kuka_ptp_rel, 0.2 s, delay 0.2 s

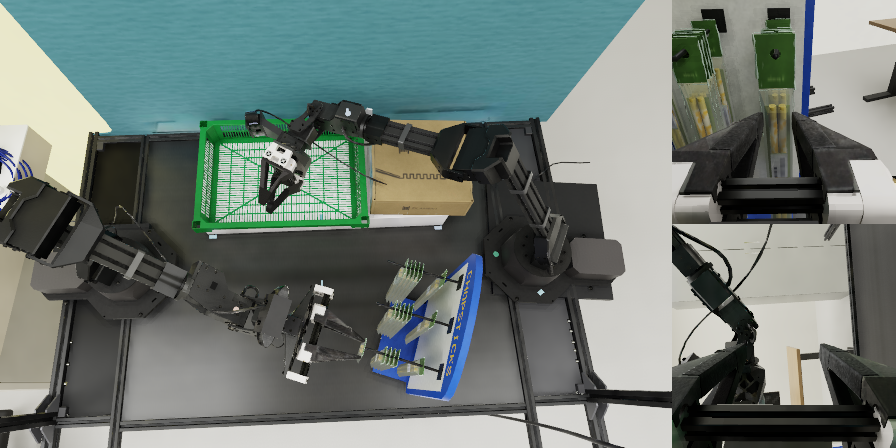R joints -22 40 -26 83 85 -12, 74 119 232, -85 51 -13, 10 -8 -99, 55. L joints -25 5 30 -10 -35 9, -201 -34 281, -33 -94 0, -94 33 0, 21. Camera -251 1 1032, 33 -1 -95, -4 -100 0

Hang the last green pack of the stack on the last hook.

R: GRIP(56.1)
L: PTP_REL {A1 -0.13, A2 -0.02, A3 0.04, A4 -0.22, A5 -0.04, A6 0.18}
L: GRIP(0.0)
